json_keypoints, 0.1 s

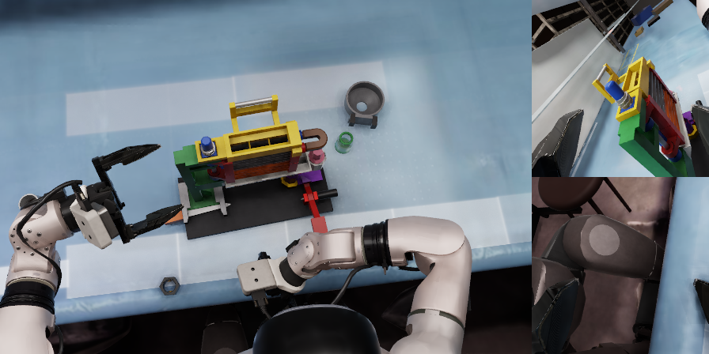R 124 52 24, -37 61 -70, 93 21 -31, 83. L 288 155 281, 31 -95 -6, -79 -22 -58, 83. Camera 86 37 952, 28 -3 -96, -10 -100 0
{"right": {"points": [168.6, -21.3, 108.4, 76.5, 41.3, 40.1, 172.3, 62.9, 8.6]}, "left": {"points": [250.5, 269.3, 288.3, 247.3, 144.1, 251.4, 327.9, 166.6, 310.8]}}

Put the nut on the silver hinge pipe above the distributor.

{"right": {"points": [169.3, -4.3, 108.1, 86.1, 69.9, 39.9, 185.5, 88.6, 17.7]}, "left": {"points": [250.8, 269.3, 287.9, 247.0, 144.0, 250.9, 328.3, 166.6, 310.8]}}
